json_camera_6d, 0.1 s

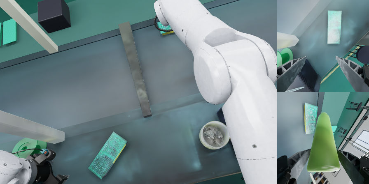R 180 -358 791, 31 -47 83, -47 -83 -30, 65. L -277 274 702, 22 29 93, 81 47 -34, 81. Camera 857, -17 -36 -92
{"right": {"position": [0.180, -0.358, 0.791], "rotation": [-0.828, 0.294, 0.477, -0.468, -0.831, -0.300], "gripper": 0.065}, "left": {"position": [-0.277, 0.274, 0.702], "rotation": [0.541, -0.830, 0.134, 0.812, 0.474, -0.340], "gripper": 0.081}}

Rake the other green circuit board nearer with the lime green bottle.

{"right": {"position": [0.185, -0.365, 0.791], "rotation": [-0.828, 0.291, 0.480, -0.469, -0.828, -0.307], "gripper": 0.024}, "left": {"position": [-0.277, 0.274, 0.702], "rotation": [0.541, -0.830, 0.135, 0.813, 0.474, -0.340], "gripper": 0.083}}
